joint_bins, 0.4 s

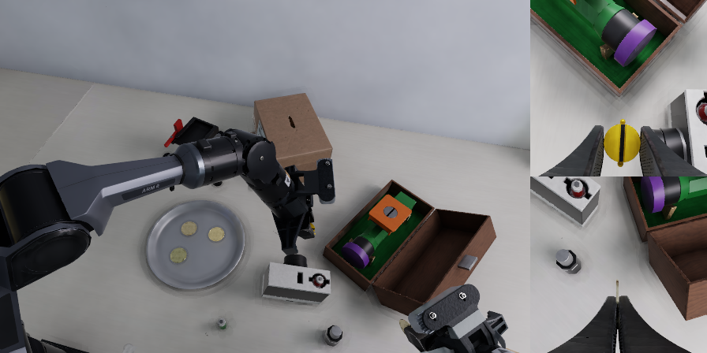R joints -23 50 -27 34 59 -75, 176 -241 151, 41 39 -83, 70 -72 1, 1. L joints -41 117 -91 -25 50 53, 328 -61 120, 9 -46 -88, -98 -19 0, 24. Camera 1 -67 688, 58 15 -80, 25 -97 0

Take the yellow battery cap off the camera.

128 128 128 128 128 128 0 146 136 149 98 107 176 49
